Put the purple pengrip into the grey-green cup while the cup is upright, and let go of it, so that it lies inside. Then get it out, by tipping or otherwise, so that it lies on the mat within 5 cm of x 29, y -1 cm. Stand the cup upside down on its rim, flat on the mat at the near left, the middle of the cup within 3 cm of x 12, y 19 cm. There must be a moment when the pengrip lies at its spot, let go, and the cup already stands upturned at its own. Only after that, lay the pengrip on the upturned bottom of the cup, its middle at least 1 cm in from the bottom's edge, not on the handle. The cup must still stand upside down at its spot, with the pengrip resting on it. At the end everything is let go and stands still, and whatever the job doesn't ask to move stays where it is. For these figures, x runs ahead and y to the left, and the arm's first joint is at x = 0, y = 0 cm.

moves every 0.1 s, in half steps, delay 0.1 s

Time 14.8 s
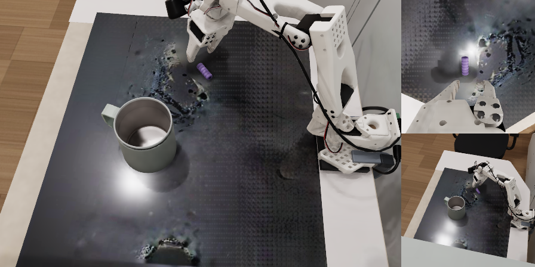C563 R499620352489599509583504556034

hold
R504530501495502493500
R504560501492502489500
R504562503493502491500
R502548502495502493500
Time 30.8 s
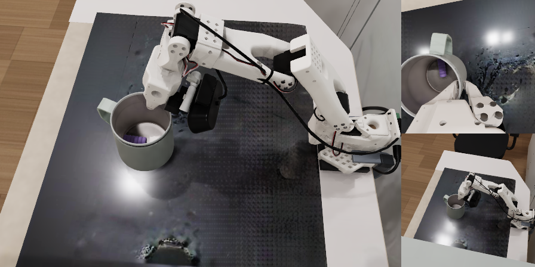C563 R479611323467594504475495403006

R495476503502500512494
R495478503500502510494
R491472503502502514494
R494480501500500510494
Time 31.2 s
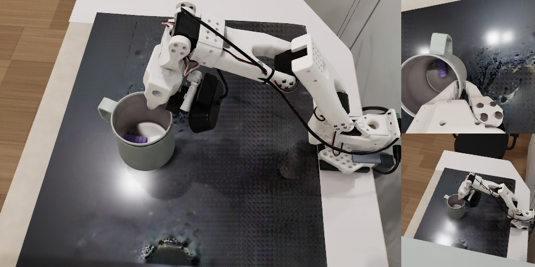C563 R479610323466594504475495403006

R498492502
R500494502
R500496502
hold
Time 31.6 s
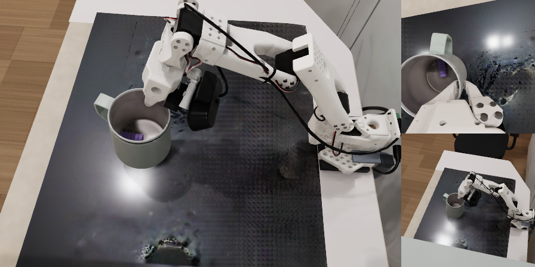C563 R479609323464593504475495403006

hold
hold
R500498500516466498495
R500498500531430497495
R502502500537420496495
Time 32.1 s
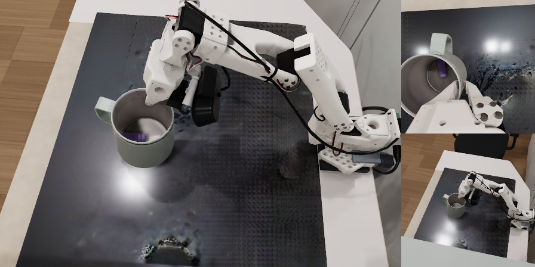C563 R479608323463593504494502400006

R500504500537420496495
R502502500535420495494
R500502500535422495494
R504498503527448508495
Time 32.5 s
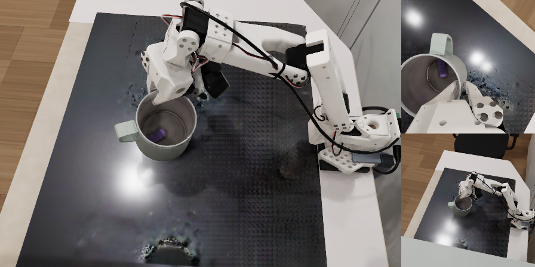C563 R479607323462592504552525419006

R506494503517474523495
R510486502516480529494
R508482503518480529494
R508486503518482529495
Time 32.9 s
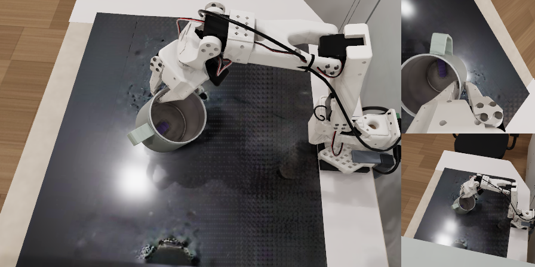C563 R479606323447585506564544437006

R510486503520484529494
R510488502522484528494
R510490502522484530495
R512494502521488532494
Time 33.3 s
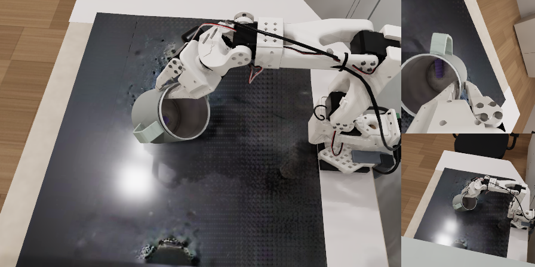C563 R481604324430571509560565453006

R516496502521488532495
R518500501521490532494
R520502501521492532494
R520506499523492534494
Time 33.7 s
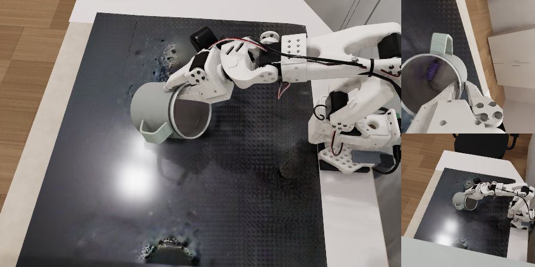C563 R484604324416553511547582469006

R522510501523494534494
R524520500519496531494
R524526500514498526494
R518524499510498516495
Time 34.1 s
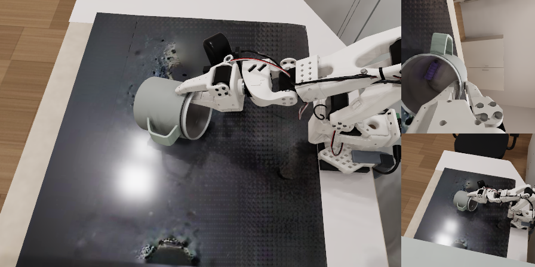C563 R488605324405528514525595484006

R514530498503500505509
R512530498502500502500
R512532498500500500500
R512534498501500496500
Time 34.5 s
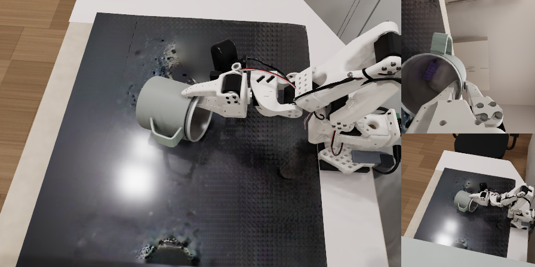C563 R490606323402515514513598487006

R512536498499500494500
R510536498500500490500
R512538498498500488520
R514538498498500486520
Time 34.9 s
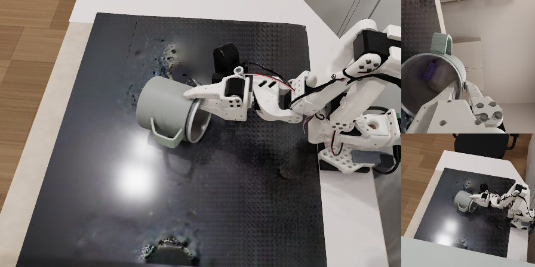C563 R491607323401509514507599488009

R512536498498500486514
R510530498498500486500
R509526497498500488500
R508524499498500488500
